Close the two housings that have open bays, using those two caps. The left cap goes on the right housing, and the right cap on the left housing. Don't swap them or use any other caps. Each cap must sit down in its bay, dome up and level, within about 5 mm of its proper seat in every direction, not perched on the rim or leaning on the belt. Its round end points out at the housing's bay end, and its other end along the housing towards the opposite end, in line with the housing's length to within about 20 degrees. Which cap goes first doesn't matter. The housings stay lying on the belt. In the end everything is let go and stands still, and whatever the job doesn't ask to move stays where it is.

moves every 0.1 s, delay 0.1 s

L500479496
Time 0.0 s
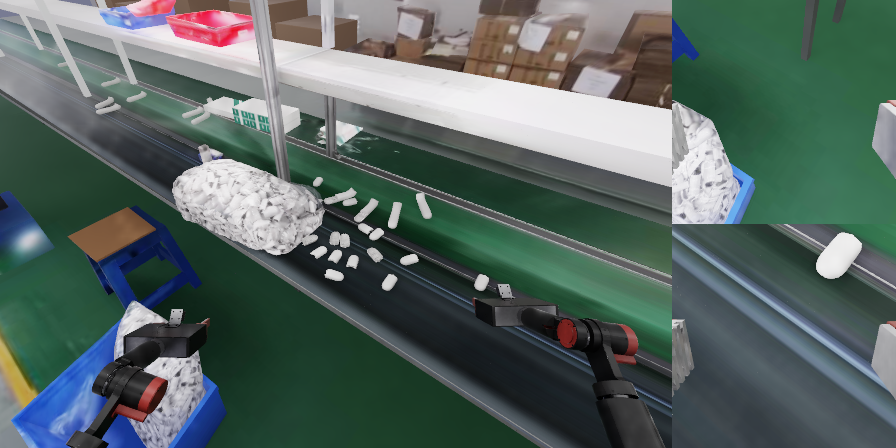C541 R600679377501570571600498501070e604637253 L406685367501565576600501498070e400639239 E500541

L501459489
L501453488
L502454487
L502454487
L501455487
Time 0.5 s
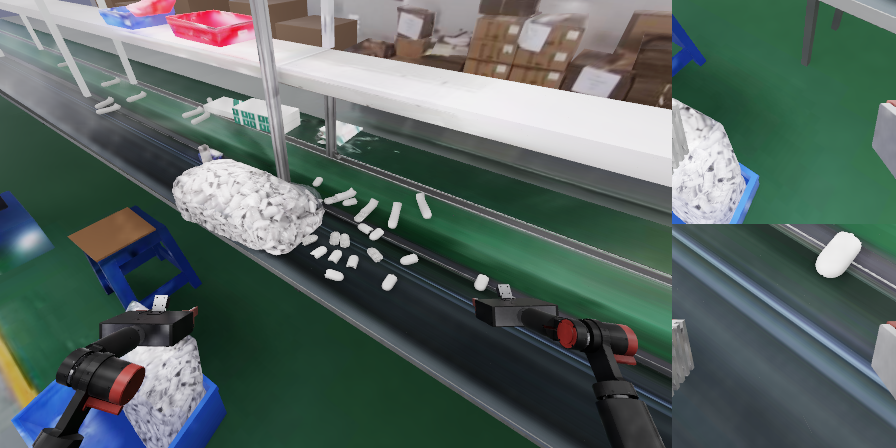C541 R600679377501570571600498501070e604637253 L405666362500565576600501499070e398639238 E500541

L501454488
L501453489
L501453489
L502453489
L502474493
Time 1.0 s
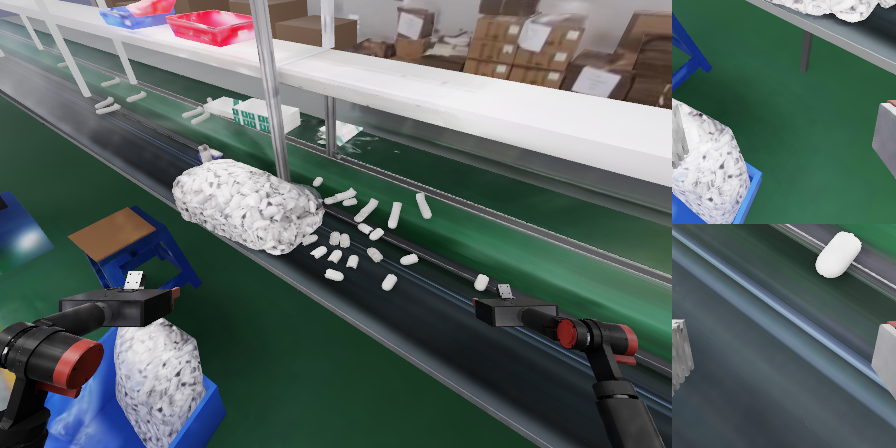C541 R600679377501570571600498501070e604637253 L405637356500566575600501499070e397638249 E500541

L501495498
L501502498
L501502499
L501502499
L501501498
hold
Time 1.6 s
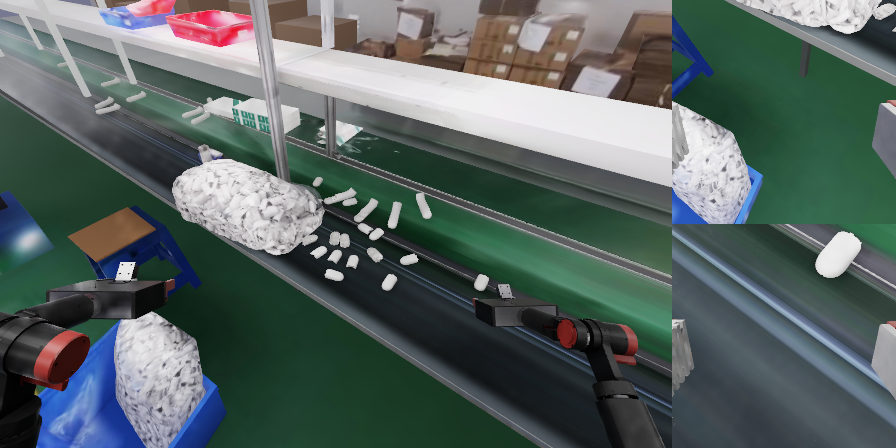C541 R600679377501570571600498501070e604637253 L405632355501565576600501499070e397637254 E500541

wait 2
B505500501
B510500502
B515500502
B518500502
B519500502
B519501502
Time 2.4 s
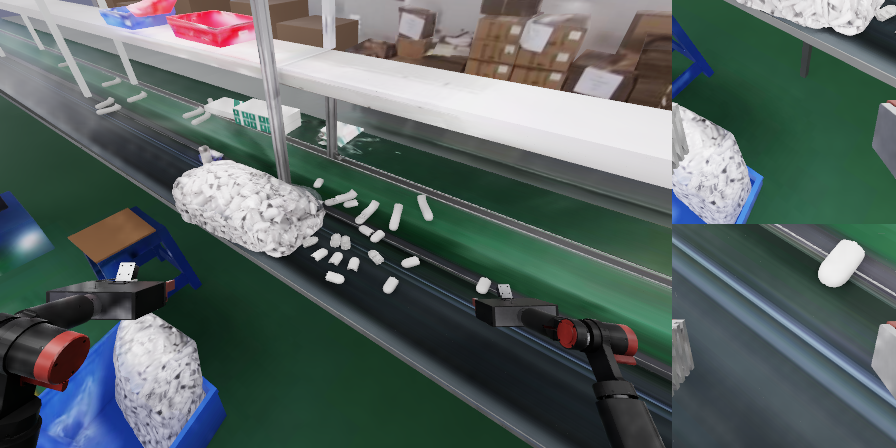C541 R598678377502570571600498500070e601636254 L403631358501565576600501497070e393636257 E500541

B519501502
B519501502
B519501502
B519501502
B519501503
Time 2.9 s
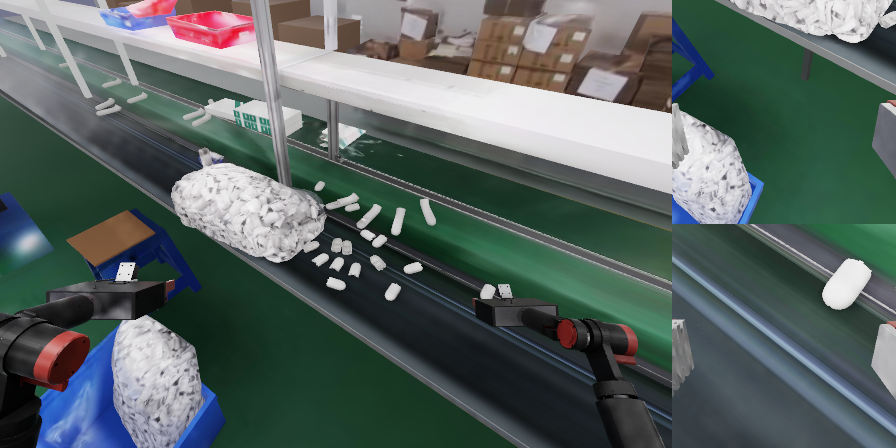C541 R601681373501570571600498500070e604638250 L406633353501565576600501498070e397639252 E500541

B519501503
B519501502
B519501502
B519501502
B519501503
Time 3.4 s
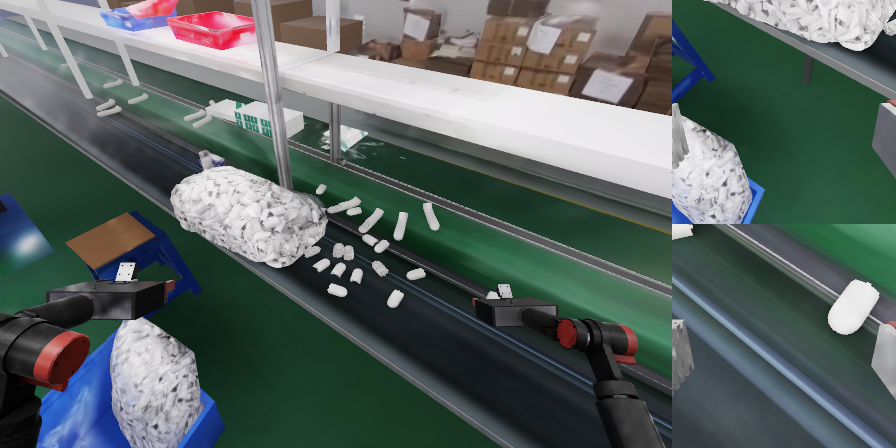C540 R598675375500570571600498501070e603633251 L404628353500565576600501499070e396633252 E500541

B519501503
B519501502
B519501502
B519501502
B519501502
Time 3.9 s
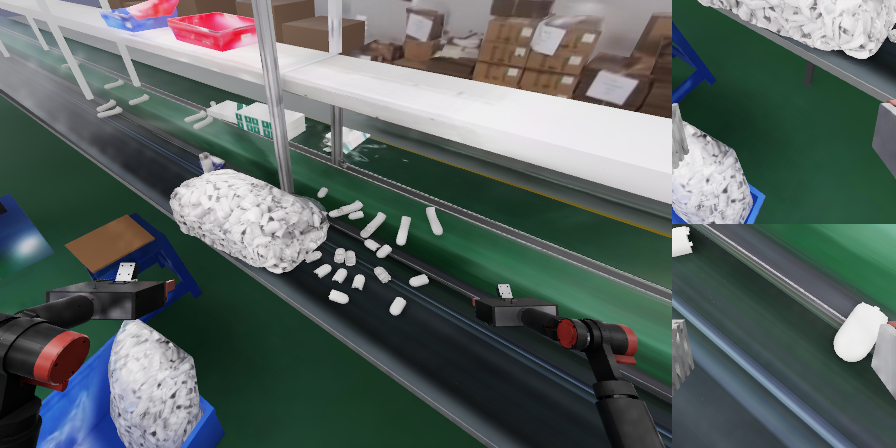C541 R600678374501570571600498500070e603635251 L405630355501565576600501498070e396636254 E500541

B519501502
B518501503
B518501503
B519502503
B519502502
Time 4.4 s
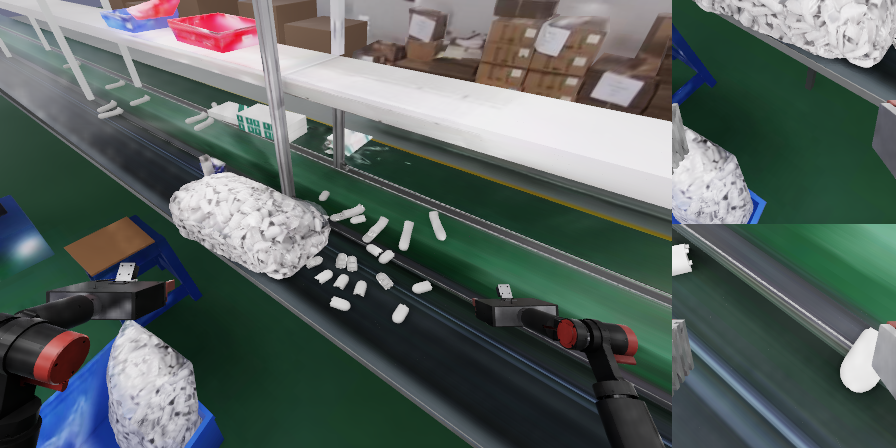C541 R596680376501570571600498500070e600637252 L402632355501565576600501498070e393638254 E500541

B519502502
B519501502
B519501502
B519501502
B519501502
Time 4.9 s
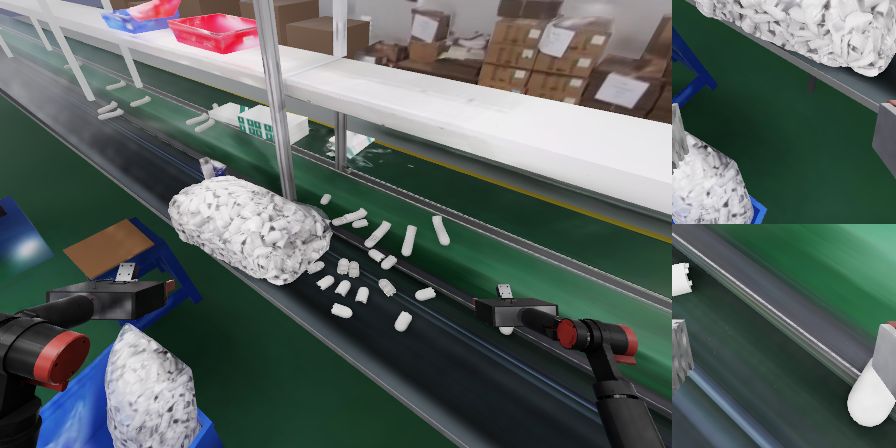C541 R599681381500570571600498501070e604639258 L404634359500565576600501499070e397639257 E500541

B519501503
B519501503
B519501502
B519501502
B519501502
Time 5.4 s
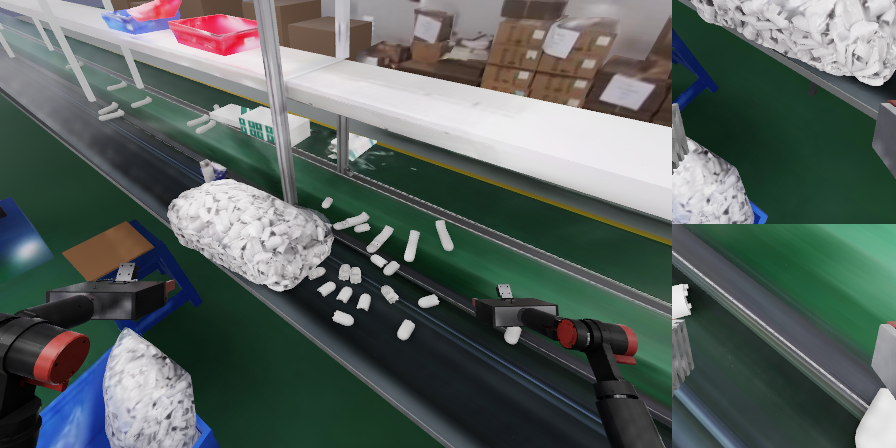C541 R597681381500570571600498502070e603638257 L402633357499565576600501500070e396639255 E500541

B519501502
B519501503
B519501503
B519501503
B519501502
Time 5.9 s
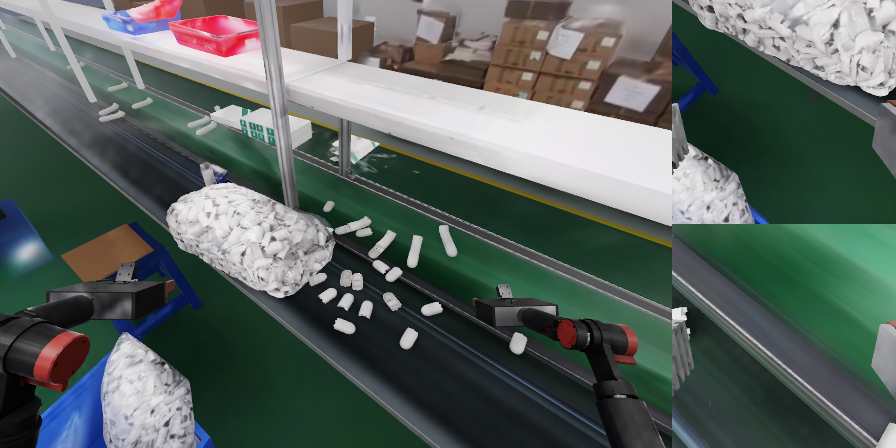C541 R600679378501570571600498501070e605637254 L406632357501565576600501499070e397637256 E500541

B519501502
B519501502
B519501502
B519501503
B519501503
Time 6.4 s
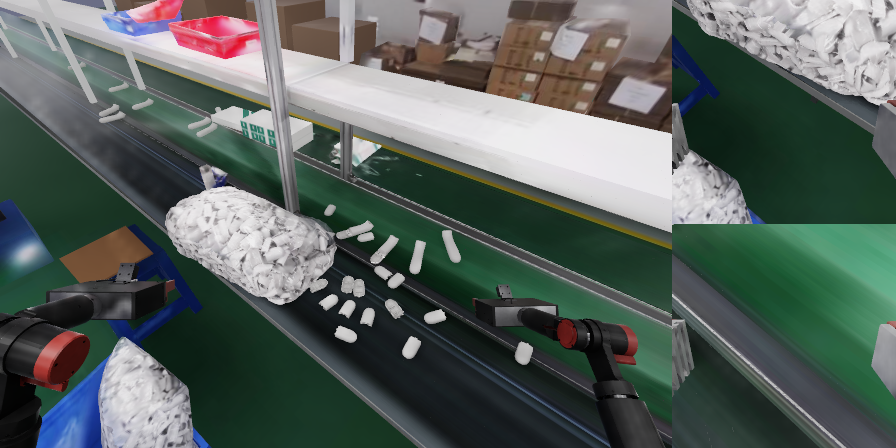C541 R598679378501570571600498500070e600636254 L403631358501565576600501497070e393637257 E500541

B519501502
B519502502
B519502502
B519502502
B519501503
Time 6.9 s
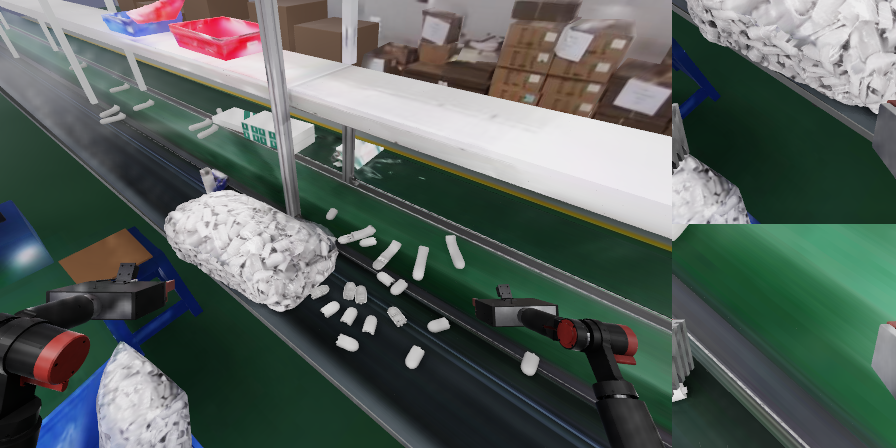C541 R598678377501570571600498500070e602635253 L404630356501565576600501498070e395636255 E500541

B519501503
B519501502
B519501502
B519501502
B519501502
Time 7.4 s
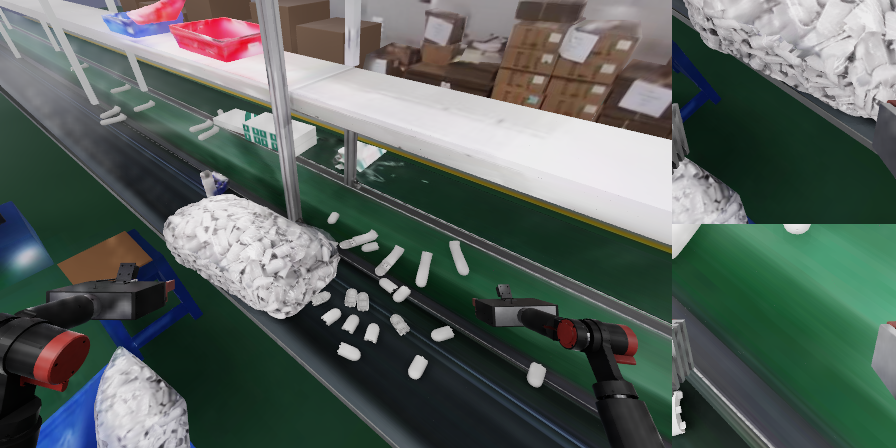C541 R599680378500570571600498501070e604637255 L405632356500565576600501499070e397638255 E500541

B519501502
B519501503
B519501503
B519501503
B518501502
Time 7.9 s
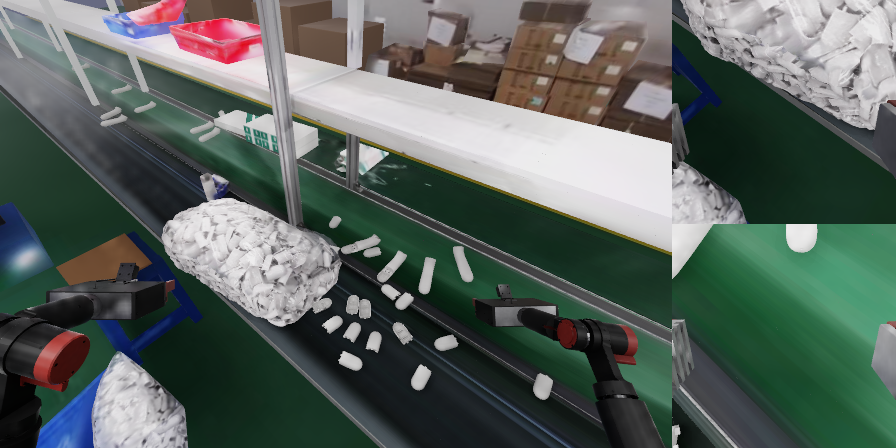C541 R598679375501570571600498500070e601637251 L403632355501565576600501498070e394637254 E500541

B518501502
B519501502
B519501502
B519501502
B519501503
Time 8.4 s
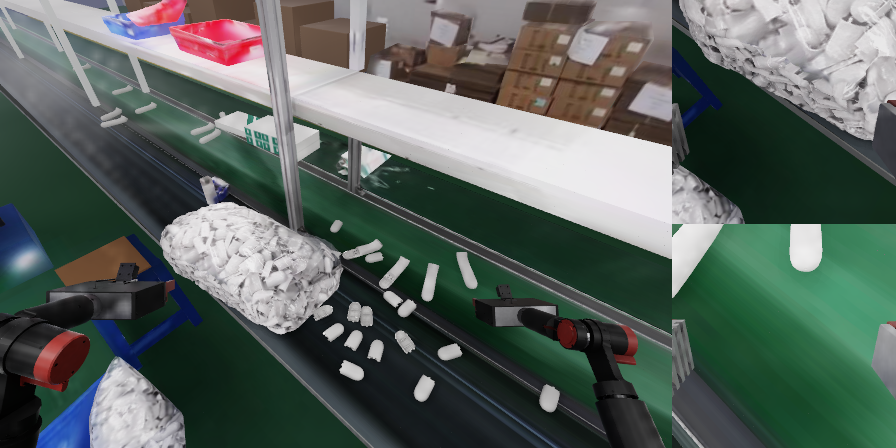C541 R600679377501570571600498501070e604636253 L405631355501565576600501499070e397637254 E500541

B519501502
B519501502
B519501503
B519501503
B519501502
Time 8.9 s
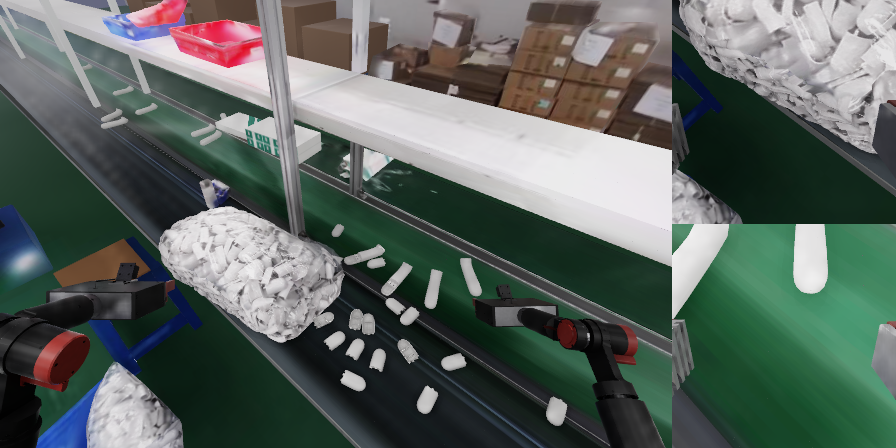C540 R599678378500570571600498501070e604636254 L405631355500565576600501499070e397636254 E500541

B519501502
B519501502
B519501502
B519501503
B519501503
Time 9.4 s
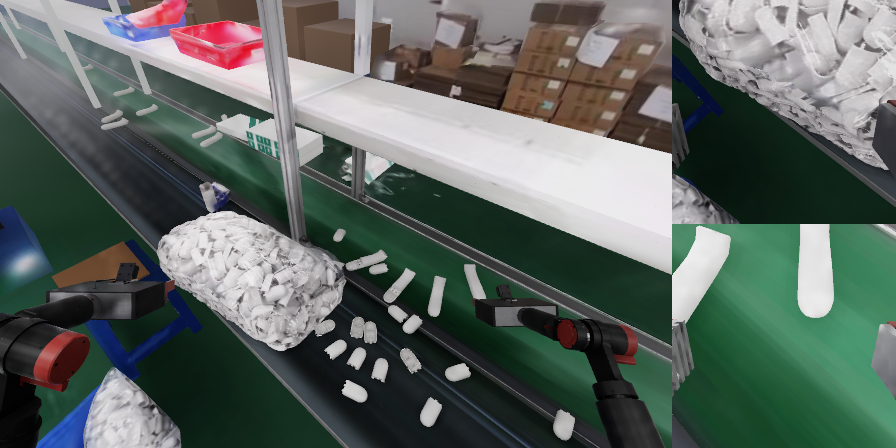C541 R593676382500570571600498501070e598634258 L399629359500565576600501499070e391634258 E500541

B519501502
B519501502
B519501502
B519501503
B519501503
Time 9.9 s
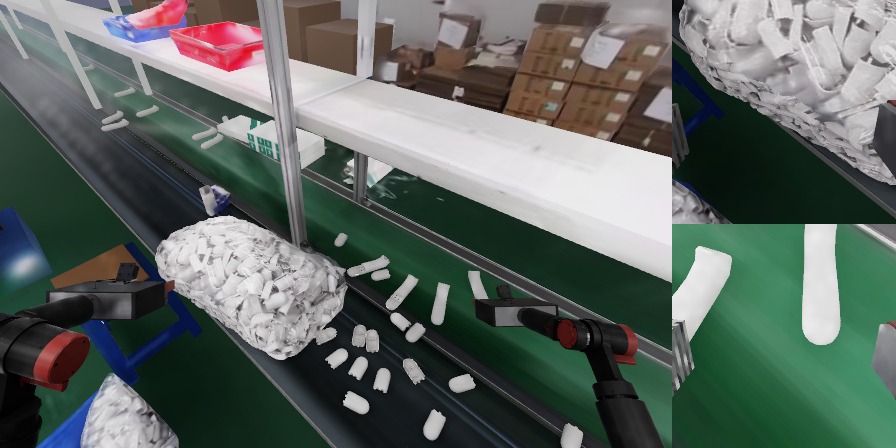C541 R599679377501570571600498501070e604636253 L405631355500565576600501499070e397637254 E500541

B519501502
B519501502
B519501502
B519502502
B519502502
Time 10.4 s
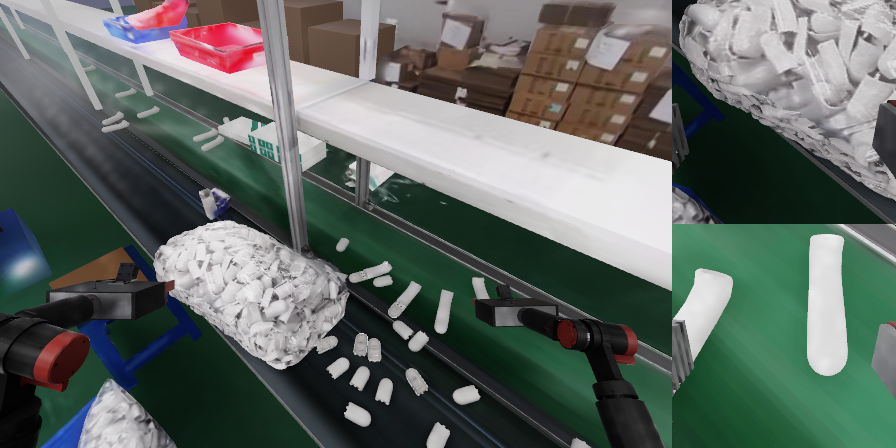C541 R598679375501570571600498500070e602636251 L404631354501565576600501498070e395637253 E500541

B519501503
B519501503
B519501502
B519501502
B519501502
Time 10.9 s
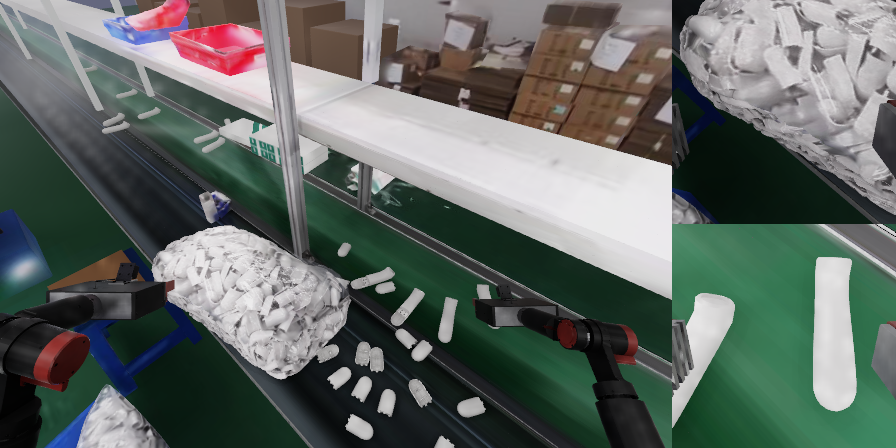C540 R599677377501570571600498500070e603635253 L405630356501565576600501498070e396635255 E500541

B519501502
B519501503
B519501503
B519501503
B519501502
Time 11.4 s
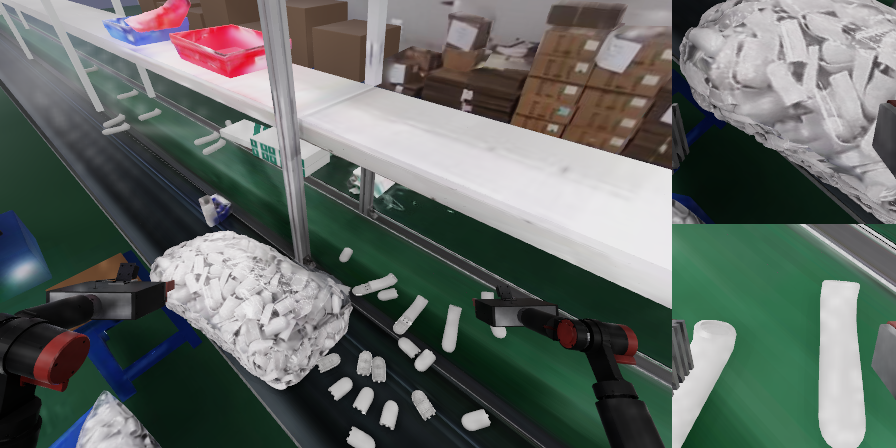C541 R599678377500570571600498502070e605635253 L405630353500565576600501500070e398636252 E500541

B519501502
B519501502
B519501502
B519501502
B519501503
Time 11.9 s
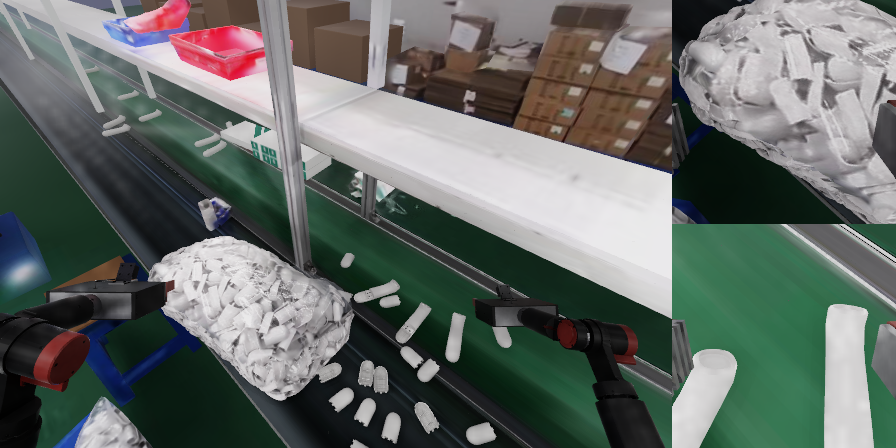C541 R601679378500570571600498501070e606636255 L406631355500565576600501499070e399636254 E500541

B519501503
B519501502
B519501502
B519501502
B519501502
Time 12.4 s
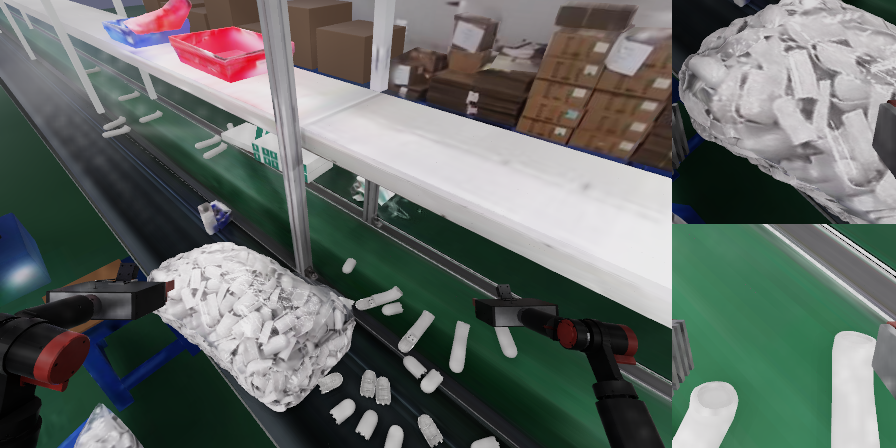C541 R601674376501570571600498501070e605632252 L406627354501565576600501498070e398632253 E500541

B519501503
B519501503
B519501502
B514501502
B509501501
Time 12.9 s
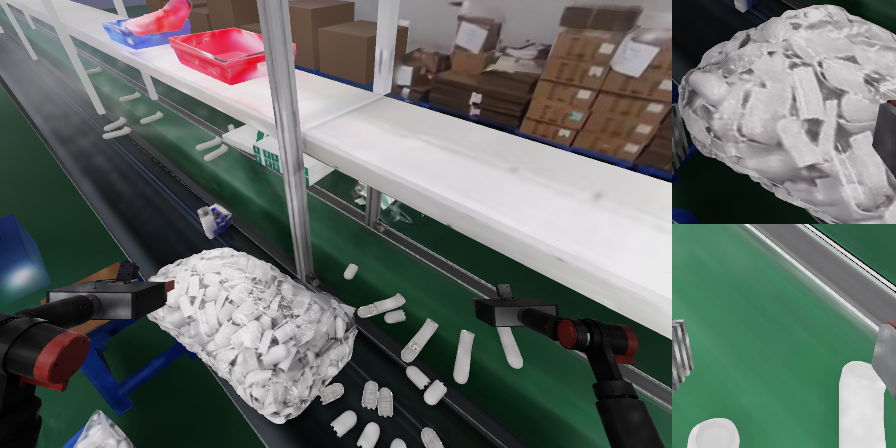C541 R602676374501570571600498500070e605633250 L407628354501565576600501498070e398634253 E500541

hold
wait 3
R499500499e500500500
R496503495498501501500e499500499
R493508490496503502500e498501498
R490511485495504503500e497501496
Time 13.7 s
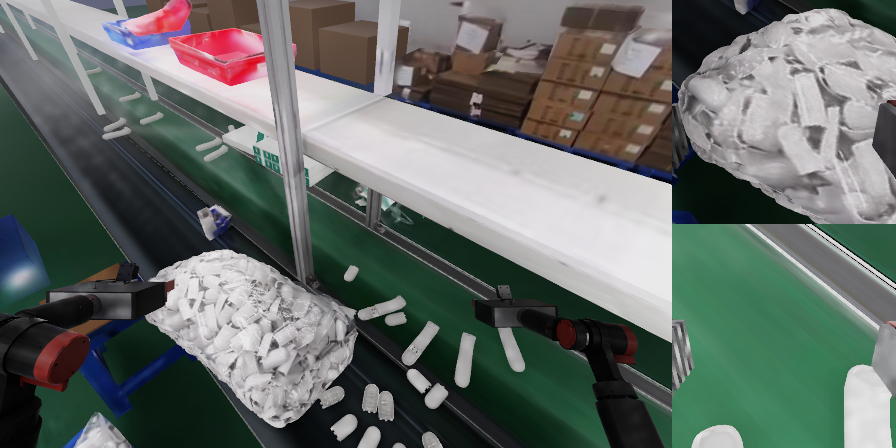C541 R601677372502571570600499498070e605633249 L407628354501565576600501498070e398634253 E500541

R488513480493504503500e496502494
R486516475492506504500e495502493
R485517471491508504500e495502492
R485517467490510503500e494502491
R486516464490511503500e493502490
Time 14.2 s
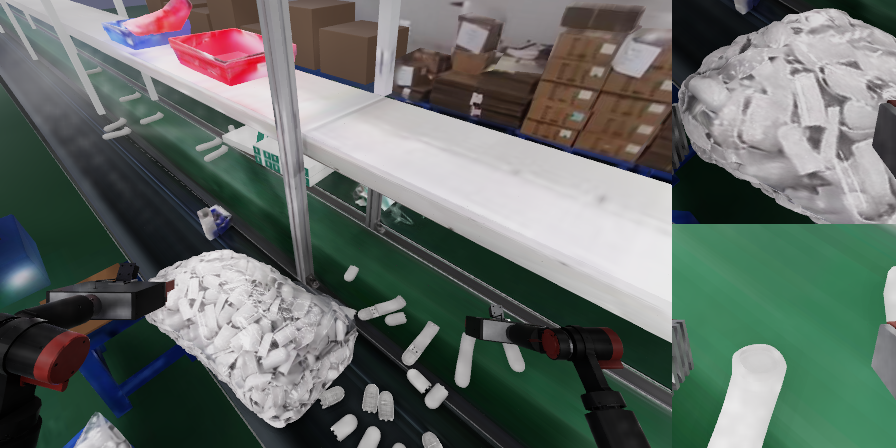C541 R595684361504580560599505487070e603634246 L407628354501565576600501498070e398634253 E500541

R487515461490513503500e493502489
R488513458491515502500e493502488
R490510457492516501500e493502488
R492508456492517500500e493502489
R493505457493518499500e492501489
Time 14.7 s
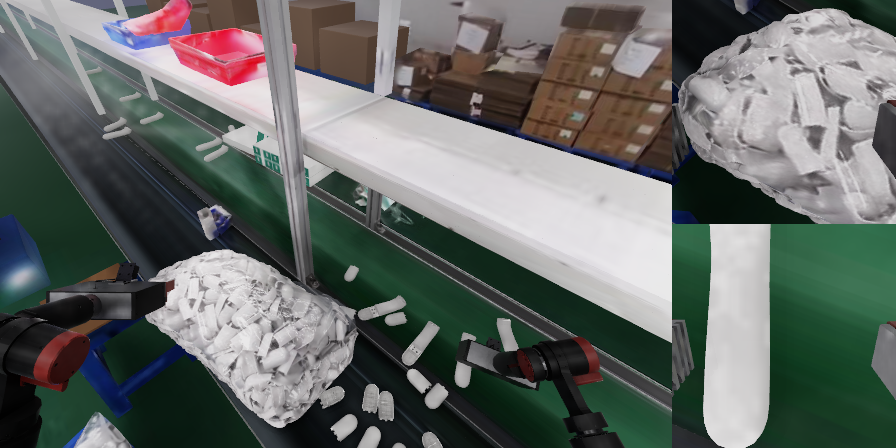C541 R588692337515590541589505455070e598635240 L407628354501565576600501498070e398634253 E500541

R494502457494519499500e492501489
R496499457496520498500e493501488
R498496459497520497500e493501488
R498495460498520498500e493500488
R499493463500520497500e494500488
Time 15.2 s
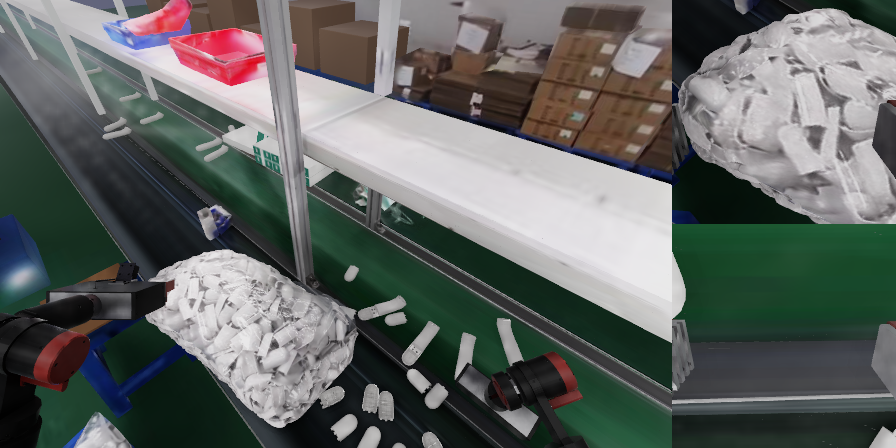C541 R585691314530592525566499425070e594636234 L407628354501565576600501498070e398634253 E500541

R499491465501518496500e494500489
R499490468501517497500e495500490
R500491471501516497500e495500491
R500491475502514497500e496499492
R499492478502512498500e497499492
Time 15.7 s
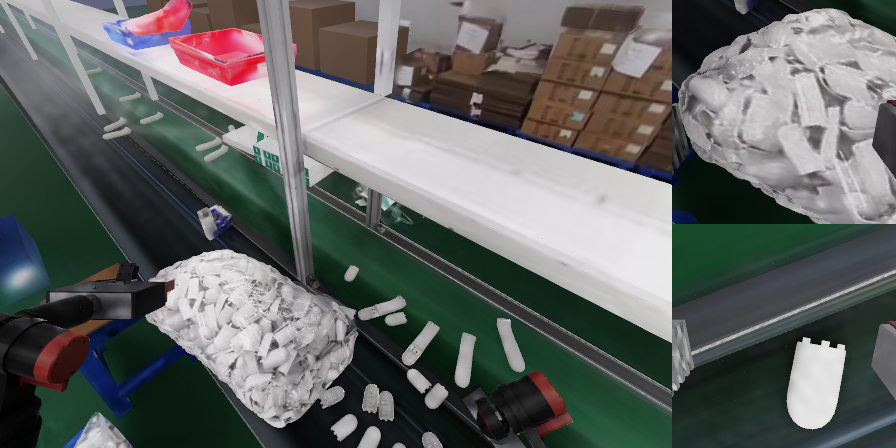C541 R585687298542590515539497408070e591636230 L407628354501565576600501498070e398634253 E500541

R500493483502510498500e497499494
R500495488502507499500e498500496
R500497493501503499500e500500497
R500499497e499500499
hold
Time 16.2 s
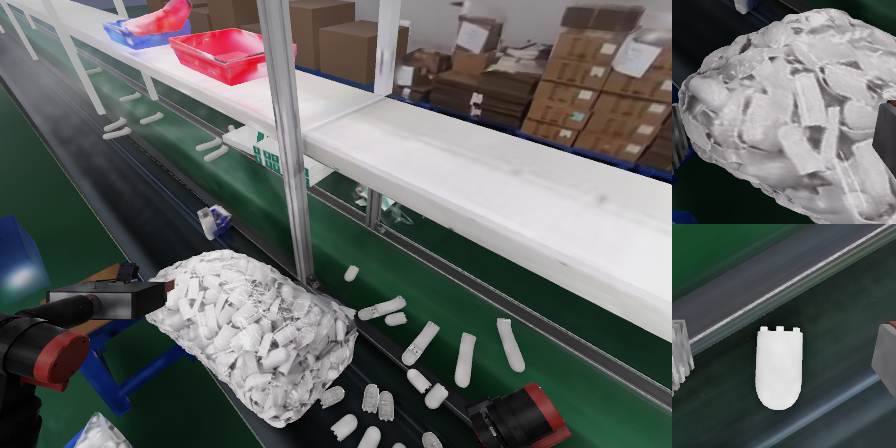C541 R585684290546588511523500403070e590636227 L407628354501565576600501498070e398634253 E500541

hold
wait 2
R500508501500501500500e499500498
R500527503500502500500e496499494
R500541502500502500500e494498491
R500534499e495499493
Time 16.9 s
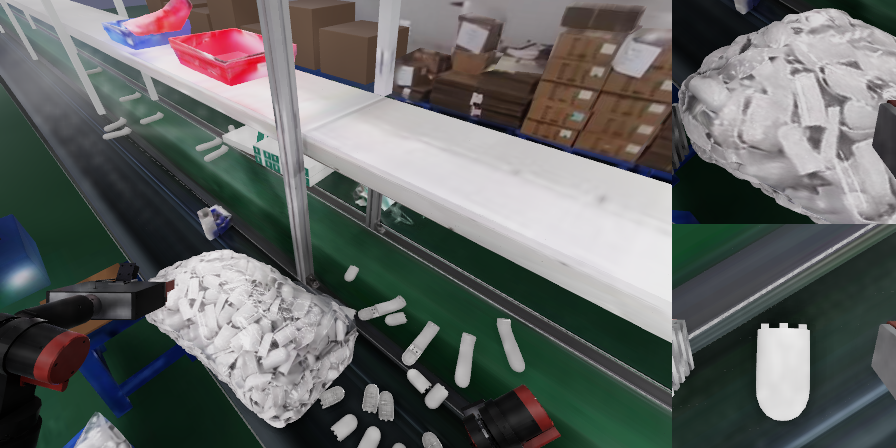C541 R585692290547588510522500402070e589636226 L407628354501565576600501498070e398634253 E500541

R500514499e498499497
R500502500
hold
hold
hold
R500502500500501501476
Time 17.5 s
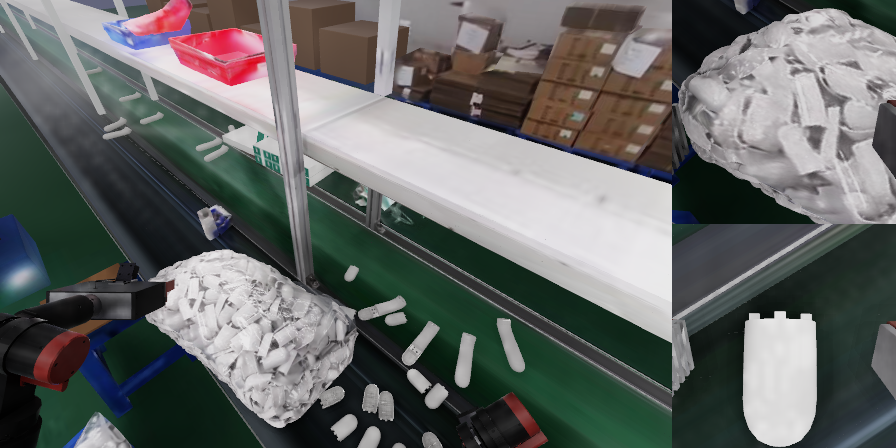C541 R585698290547588510521499402070e588635224 L407628354501565576600501498070e398634253 E500541

R500503501500501501476
R499503501500500500486
R499504500
R500504500
R500504501
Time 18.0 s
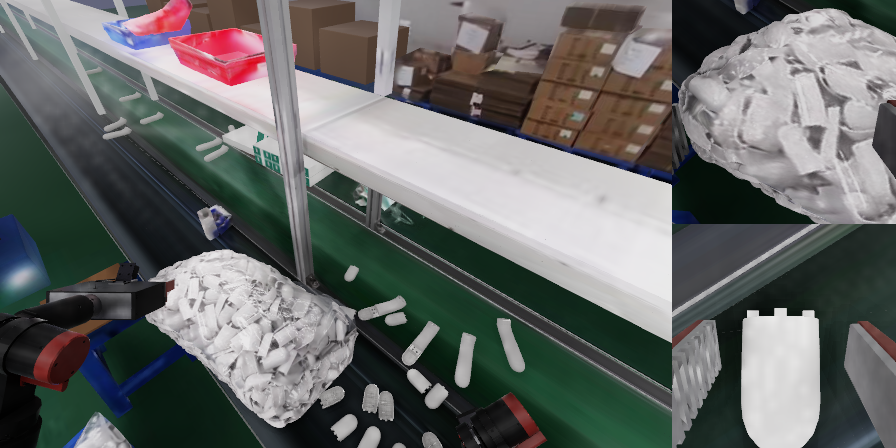C541 R585700290546588509520500402049e588635224 L407628354501565576600501498070e398634253 E500541

R500504501
R500502500500501500500
R500501500
R500502500
R500502500
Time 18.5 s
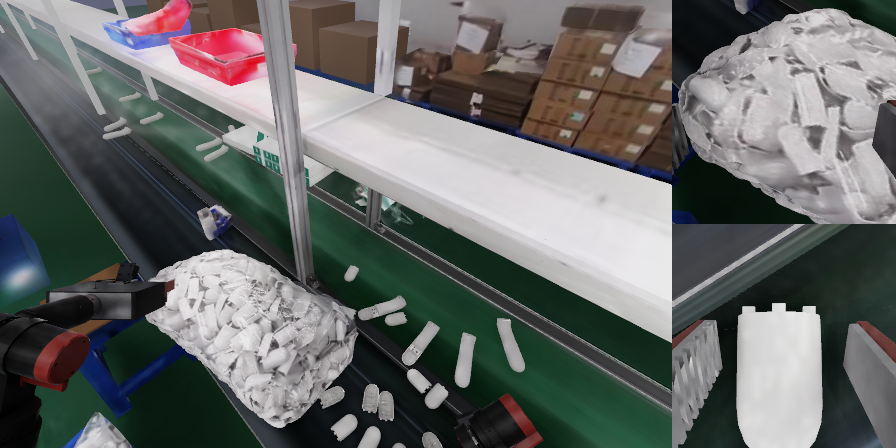C541 R585701290546588509520499402048e588635224 L407628354501565576600501498070e398634253 E500541

R500502500
R500502500
R500502500
R500502500
R500502500
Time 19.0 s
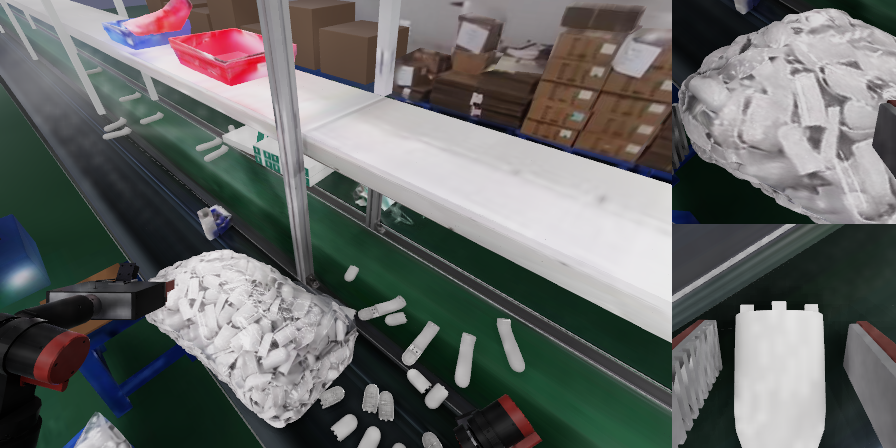C541 R585703290547588509520499402048e588635224 L407628354501565576600501498070e398634253 E500541

R500502500
R500500500
R500500500
R500500500
R500498500
R500498499
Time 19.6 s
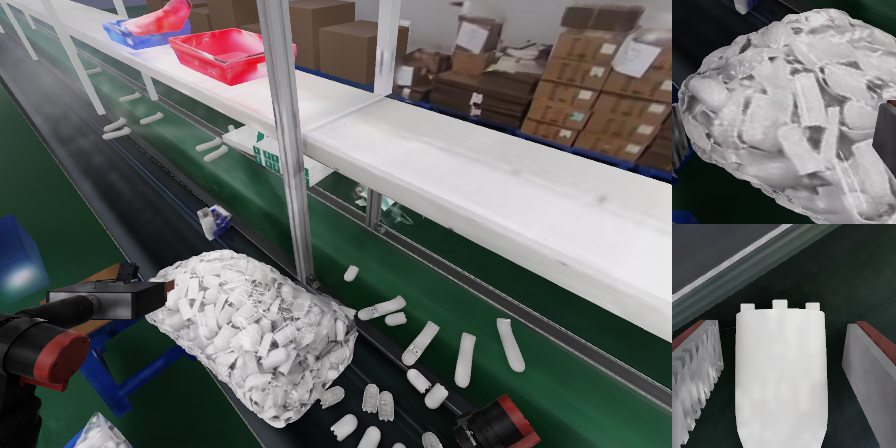C541 R585703290546588509519500402047e587635224 L407628354501565576600501498070e398634253 E500541

hold
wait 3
R500499500
R500498500
R500499500500500500495
R500500500500500500495
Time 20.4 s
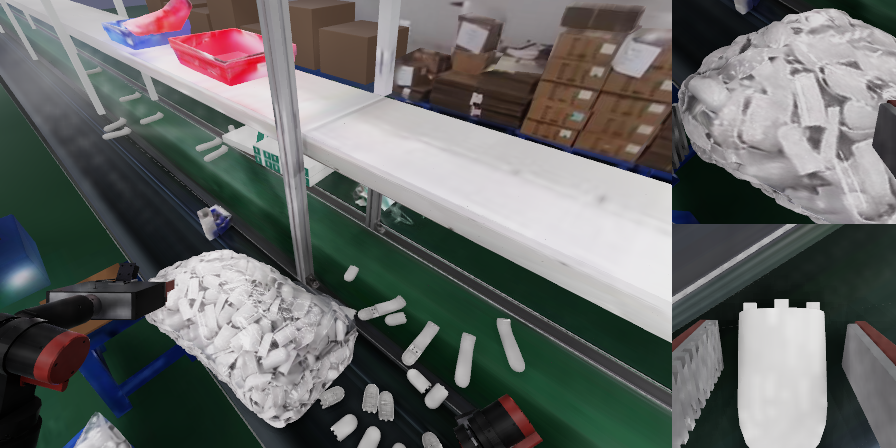C541 R584702290546588509520500402047e588635224 L407628354501565576600501498070e398634253 E500541

R500499500500500500490
R500499500500500500490
R500500500500500500490
R500500500500500500490
R500500500500501500490
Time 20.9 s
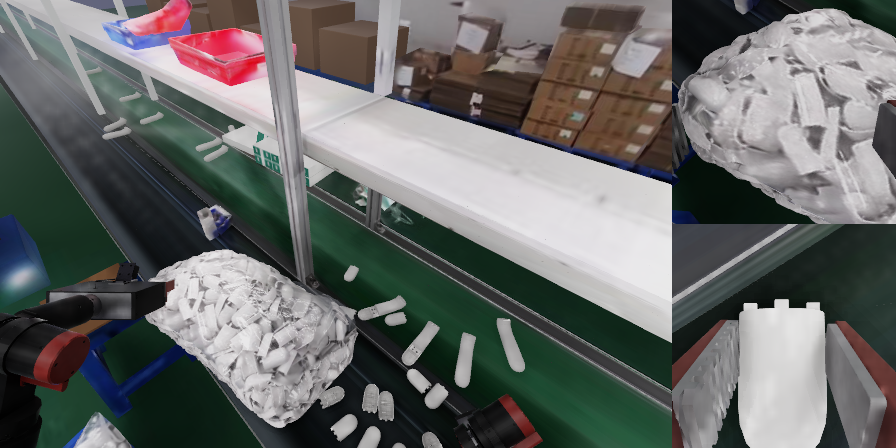C541 R584702290546588509520500402032e588635224 L407628354501565576600501498070e398634253 E500541

R500500500500500500490
R500500500500500500495
R499500500500500500495
R499485501500500500495
R499472503500500500505
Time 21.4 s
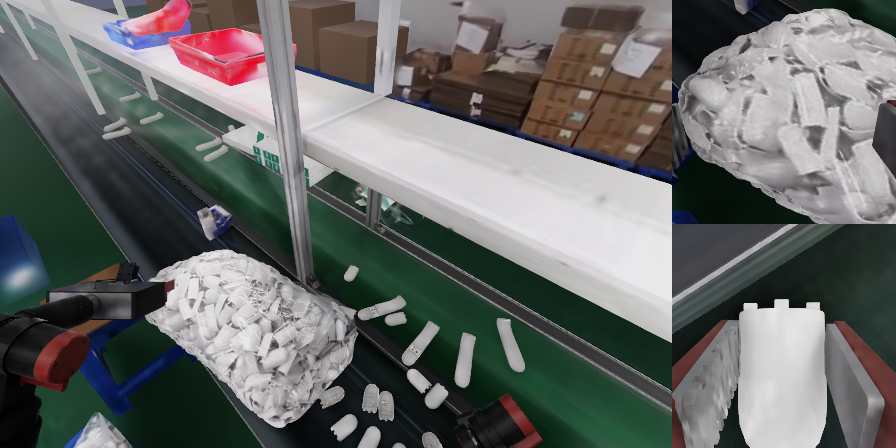C541 R585701290546588509519500402032e587635225 L407628354501565576600501498070e398634253 E500541

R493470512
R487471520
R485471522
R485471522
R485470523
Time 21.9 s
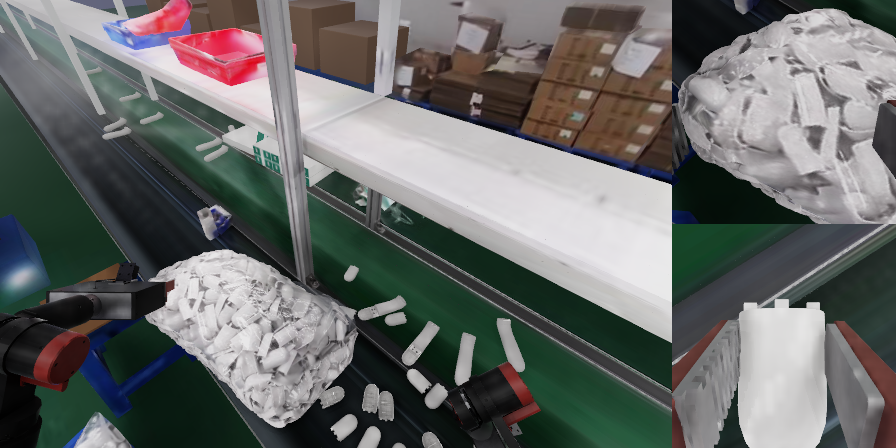C541 R580685298547588508519499402030e582635234 L407628354501565576600501498070e398634253 E500541

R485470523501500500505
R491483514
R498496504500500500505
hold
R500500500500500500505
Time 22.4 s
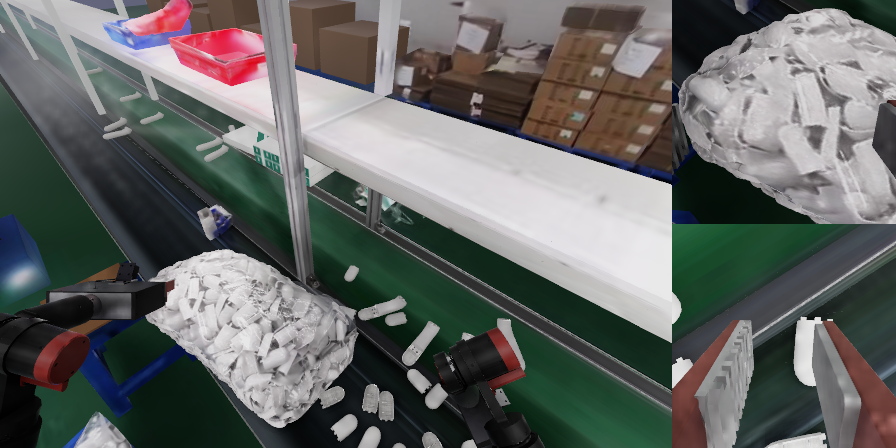C541 R575676305546588509519500402023e577633243 L407628354501565576600501498070e398634253 E500541

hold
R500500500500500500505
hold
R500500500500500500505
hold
